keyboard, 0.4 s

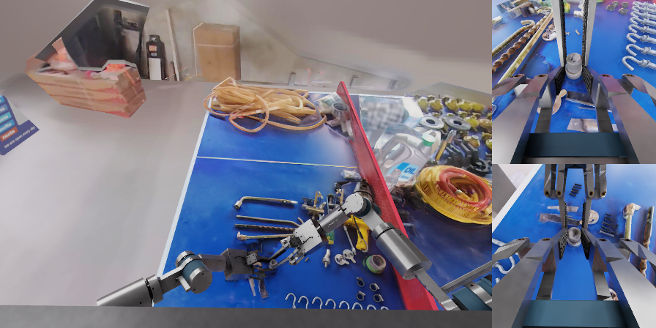R 118 853 321, -59 78 -18, -29 0 96, 24. L 106 879 318, 72 66 22, 28 0 -96, 30. Base. Camera 898, 1 73 69, 100 -2 0

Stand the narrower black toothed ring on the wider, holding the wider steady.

R> a1 z13 L> x5
